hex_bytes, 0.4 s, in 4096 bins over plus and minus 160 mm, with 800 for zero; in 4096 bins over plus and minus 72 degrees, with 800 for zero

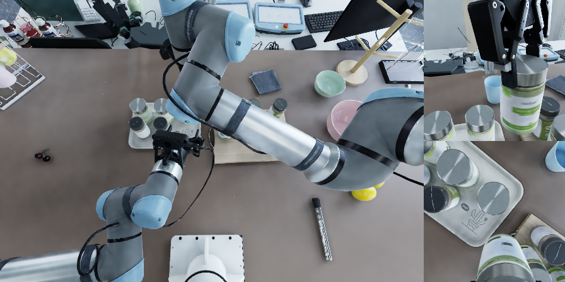R -32 561 346, 9 99 -12, 79 0 62, 65. L -82 603 262, 15 48 86, 99 1 -17, 88. Camera 814, 1 94 34, 100 -1 0

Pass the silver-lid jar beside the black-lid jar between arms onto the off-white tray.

7F680980A7F67F87FBB8E7FD7F47F98007FB802004
